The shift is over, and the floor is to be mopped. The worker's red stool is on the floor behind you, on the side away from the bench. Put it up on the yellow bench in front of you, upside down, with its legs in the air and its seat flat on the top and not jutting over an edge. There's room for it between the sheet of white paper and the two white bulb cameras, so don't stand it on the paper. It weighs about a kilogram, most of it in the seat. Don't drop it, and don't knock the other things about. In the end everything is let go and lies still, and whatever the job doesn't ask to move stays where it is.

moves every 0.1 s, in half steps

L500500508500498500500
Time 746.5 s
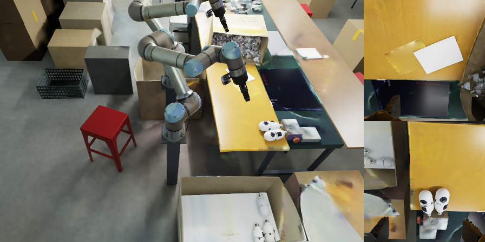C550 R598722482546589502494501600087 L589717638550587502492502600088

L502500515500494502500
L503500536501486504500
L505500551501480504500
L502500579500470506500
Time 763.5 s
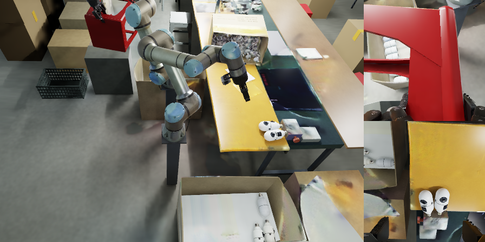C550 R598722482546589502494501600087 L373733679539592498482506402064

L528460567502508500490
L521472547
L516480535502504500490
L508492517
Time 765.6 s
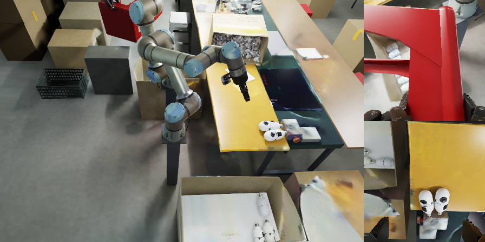C550 R598722482546589502494501600087 L397719694540592495463511408064

L634446543509534496490
L632450540510534494490
L631450536510534492490
L633452530510534492490
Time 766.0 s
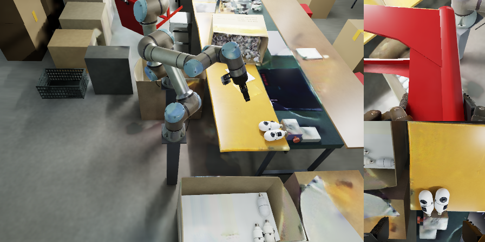C550 R598722482546589502494501600087 L421709701542590492445518418064

L634454526510536492490
L633456522508536492490
L630456517509536490490
L629458511509536490490
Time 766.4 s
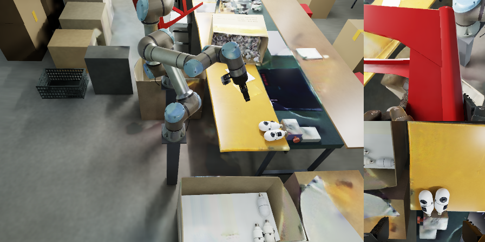C550 R598722482546589502494501600087 L445701705545589488429526434064

L628460506509538490490
L628462500507538489490
L627464496505540487490
L625464489505540487490
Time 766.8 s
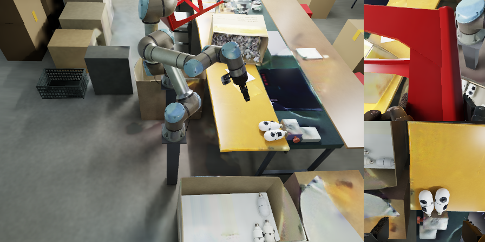C550 R598722482546589502494501600087 L469694705547586481418535455064

L621466486505540487490
L619468479505538487490
L618470477505540487490
L615474470503540486490
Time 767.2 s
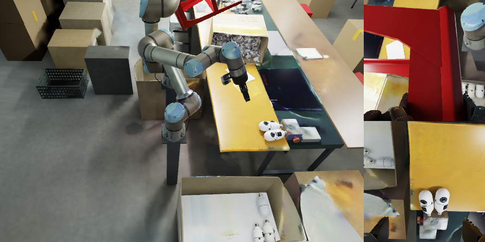C550 R598722482546589502494501600087 L491688701548583472412543478064

L612476467502542486490
L609478462500540485490
L607482462500542485490
L604486457499542487490
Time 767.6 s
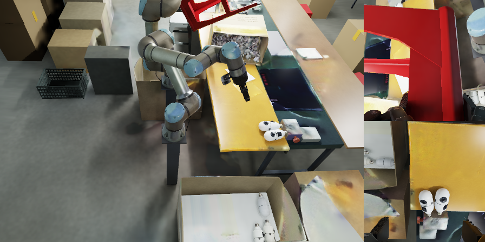C550 R598722482546589502494501600087 L510684694546579460414551501064

L603490454499542487490
L600494449497542487490
L598496449497542487490
L595502446495542488490
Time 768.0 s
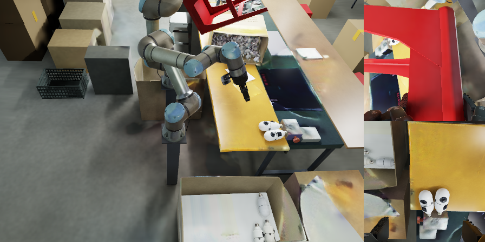C550 R598722482546589502494501600087 L529683685540575447421558523064

L595504444495542488490
L594512440494542490490
L593514437494542490490
L591524435494542492490
